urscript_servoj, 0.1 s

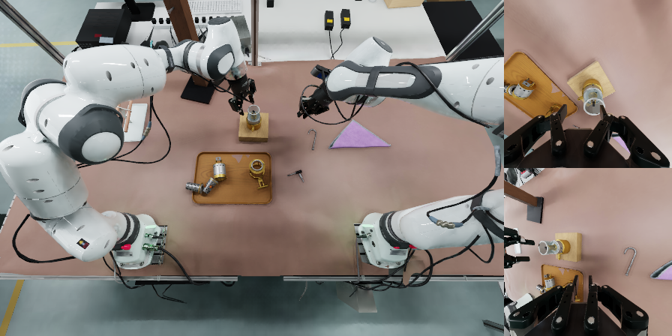R joints 16 -1 15 -133 34 140 6, 450 -191 224, 0 40 -92, 1 -91 -40, 23. L joints -36 30 -5 -89 -13 119 -86, 507 44 201, -14 -22 -97, 80 -59 2, 72. Camera -53 17 935, 35 1 -94, -1 -100 -1
servoj([0.2710, -0.0146, 0.2580, -2.3129, 0.5954, 2.4479, 0.1075]) # right
rq_move(188) # right
servoj([-0.6217, 0.5271, -0.0846, -1.5529, -0.2284, 2.0853, -1.5061]) # left
rq_move(47) # left

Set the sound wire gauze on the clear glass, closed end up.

rq_move(190) # right
servoj([-0.5311, 0.4070, -0.1527, -1.7668, -0.3001, 2.1457, -1.1844]) # left
rq_move(46) # left
